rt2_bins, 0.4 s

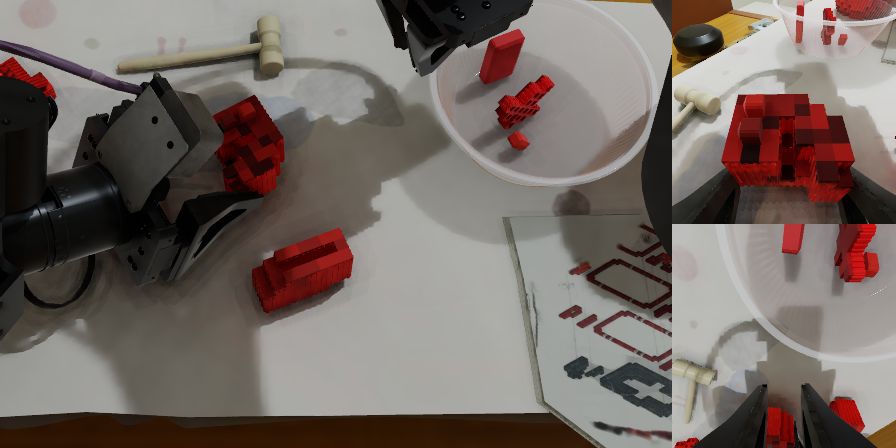R 405 -97 95, -5 9 -99, -85 -53 0, 19. L 345 38 28, 47 -80 -38, -86 -51 -1, 55. Camera -13 -7 699, 43 -5 -90, -2 -100 4

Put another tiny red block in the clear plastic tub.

0 123 171 136 156 144 129 201 128 128 128 128 128 128 212
